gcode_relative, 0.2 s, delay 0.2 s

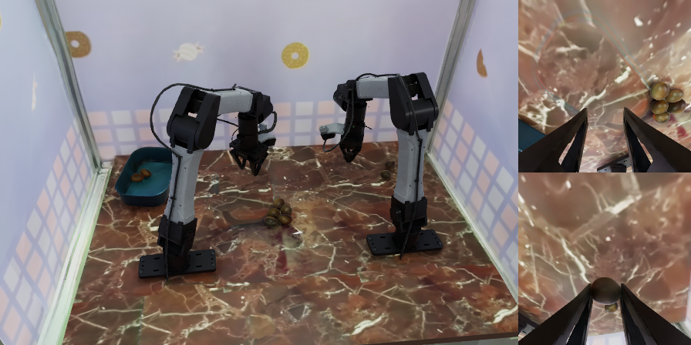R 330 -241 78, 0 -1 -100, 92 -39 0, 38. L 289 89 88, 0 -1 -100, -71 -70 1, 50. Camera -772 191 944, 77 -10 -63, -12 -99 0

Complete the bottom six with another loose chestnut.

T1 G91 G1 X-11.5 Y17.2 Z0.9 A0.0 B0.1 C0.8 S32.6
T2 G91 G1 X18.3 Y21.7 Z0.5 A0.4 B0.3 C-0.6 S50.1
